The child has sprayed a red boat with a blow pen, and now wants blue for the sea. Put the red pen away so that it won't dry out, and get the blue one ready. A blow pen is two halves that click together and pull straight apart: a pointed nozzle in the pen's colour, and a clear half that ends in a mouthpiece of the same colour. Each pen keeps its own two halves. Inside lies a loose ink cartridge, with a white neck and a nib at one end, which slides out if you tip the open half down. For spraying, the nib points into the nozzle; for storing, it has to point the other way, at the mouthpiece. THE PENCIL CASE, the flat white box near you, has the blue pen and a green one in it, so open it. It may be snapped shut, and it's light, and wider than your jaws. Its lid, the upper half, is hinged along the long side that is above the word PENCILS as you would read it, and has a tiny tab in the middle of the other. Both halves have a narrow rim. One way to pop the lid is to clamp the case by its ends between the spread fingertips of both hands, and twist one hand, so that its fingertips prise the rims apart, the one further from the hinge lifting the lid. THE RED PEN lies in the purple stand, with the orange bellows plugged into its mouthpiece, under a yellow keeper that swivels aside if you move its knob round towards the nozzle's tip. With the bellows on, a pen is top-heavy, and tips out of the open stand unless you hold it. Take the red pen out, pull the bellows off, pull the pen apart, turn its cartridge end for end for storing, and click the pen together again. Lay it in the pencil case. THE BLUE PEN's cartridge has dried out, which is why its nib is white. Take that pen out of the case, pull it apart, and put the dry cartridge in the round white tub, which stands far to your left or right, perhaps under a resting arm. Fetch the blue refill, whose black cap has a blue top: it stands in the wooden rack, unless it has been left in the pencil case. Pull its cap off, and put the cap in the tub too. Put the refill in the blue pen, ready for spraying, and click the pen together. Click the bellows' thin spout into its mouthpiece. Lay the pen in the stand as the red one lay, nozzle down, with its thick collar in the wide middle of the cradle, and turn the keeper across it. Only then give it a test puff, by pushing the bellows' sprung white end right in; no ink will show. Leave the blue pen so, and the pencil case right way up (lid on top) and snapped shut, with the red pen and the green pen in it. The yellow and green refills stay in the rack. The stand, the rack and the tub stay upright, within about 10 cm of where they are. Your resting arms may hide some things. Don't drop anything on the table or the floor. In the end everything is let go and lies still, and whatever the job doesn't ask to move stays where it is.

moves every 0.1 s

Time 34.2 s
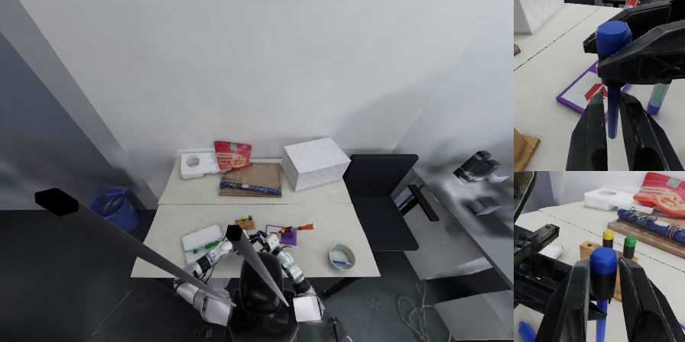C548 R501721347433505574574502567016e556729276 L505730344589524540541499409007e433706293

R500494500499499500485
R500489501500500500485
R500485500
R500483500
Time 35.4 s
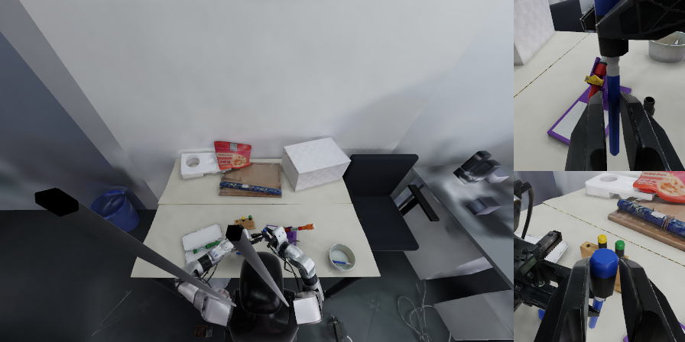C548 R513706347436517575577507563016e559724286 L507725343591519537538500408007e434706295

R584469508491518496490 L484528506494493509494
R577495495479511495490e539466508
R581498495478513495490e551459492 L511487495501500500494
R580500493478514496490 L519476492501498500494
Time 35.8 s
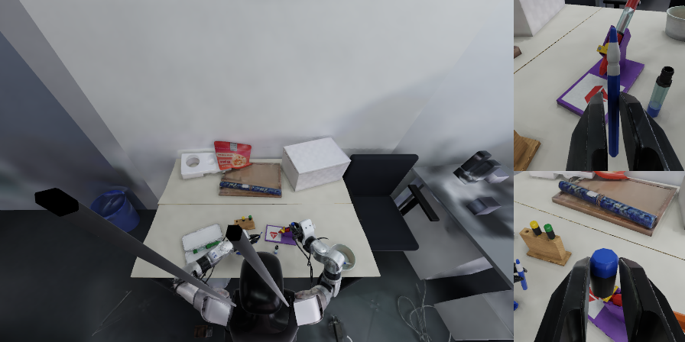C548 R543701347455538581589509546016e572712289 L506727344588524541542500409007e433705294

R575504492478514499490 L525469489500497501494
R576508492479515498490 L525468489499496500494
R575515491479516497490 L524479489500496500494
R573519491480517496490 L522492490500496501494
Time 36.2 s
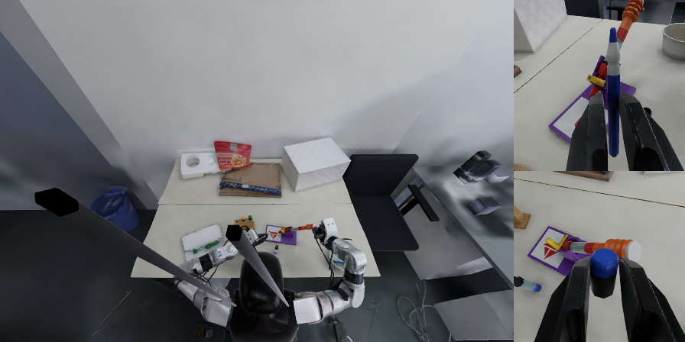C548 R568707343470562573595514527016e583698280 L515718340586524545546502411007e435703298

R568523490481518495490 L526499489500496501494
R565529489481517494490e507466483 L528502488500495502494
R557533487482516494490e504473489 L526502488500495502494
R553536487483516494490 L523502489500496502494
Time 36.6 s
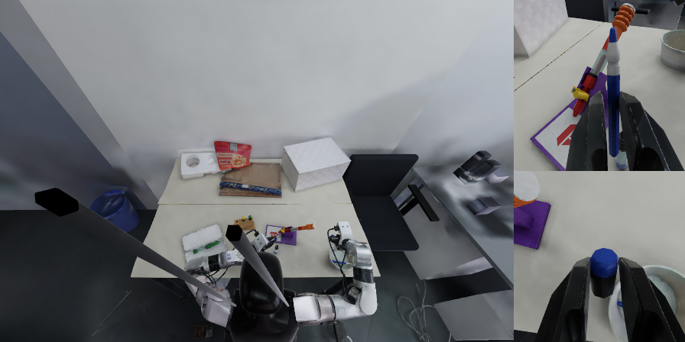C548 R589719338487581558599512505016e586688275 L524717337583524550551502414007e440707302

R544536487486514495490 L513502494
R543538485485514493490 L506503497
R536535485487512493490 L501502499
R532533486489511494490 L502501499
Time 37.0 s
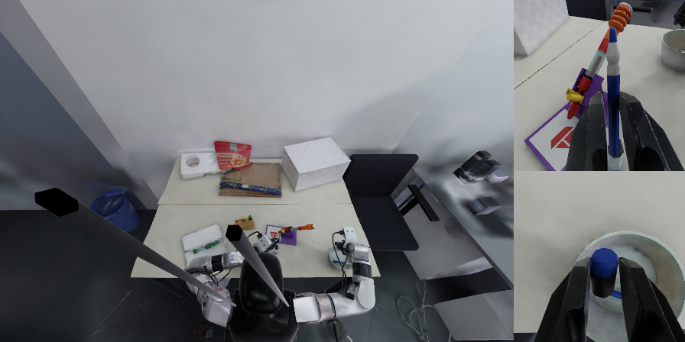C548 R599732334498589546599507492016e586688277 L526718336582525551552503415007e443708303

R522520489493508496490 L502500498
R515505495497505497490 L502500498
R509496499500503498490
R508495500
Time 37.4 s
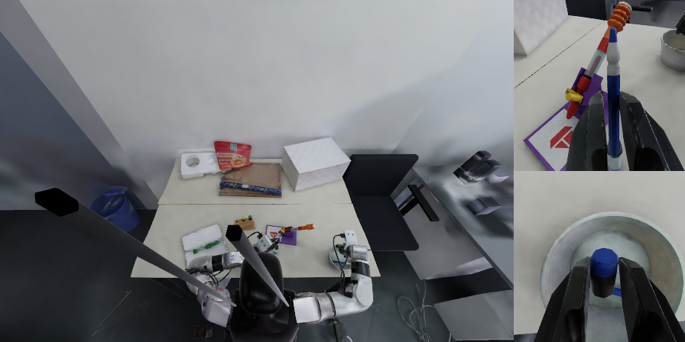C548 R603738331502592539599503487016e585690278 L526718335582525551552503415007e443708303

R507495500
R507495500
R505495501
R504496500
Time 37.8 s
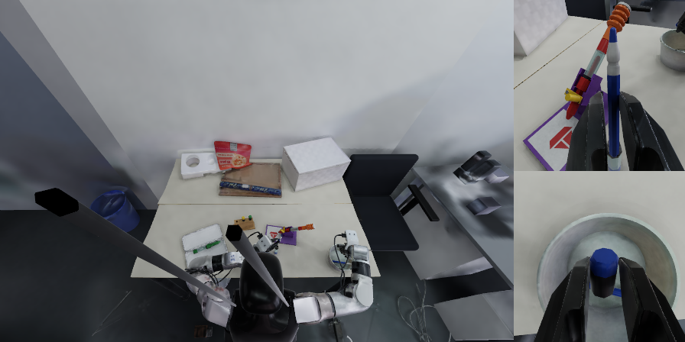C548 R604737331503592539599503485016e585690278 L527718335582525551552503415007e443708303

R503498500
R502499500
hold
hold
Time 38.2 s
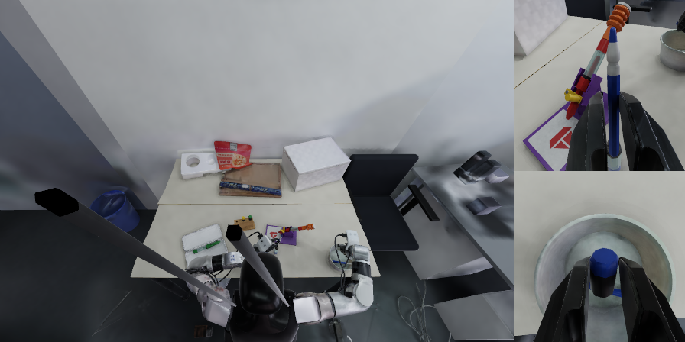C548 R604737331504592539599503485016e585690278 L527718335582525551552503415007e443708303

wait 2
R500510499 L500500500503500494494
R500519497 L500501500506500489494
R500530496 L499500502511500483494
R500535497 L499500503513500480494
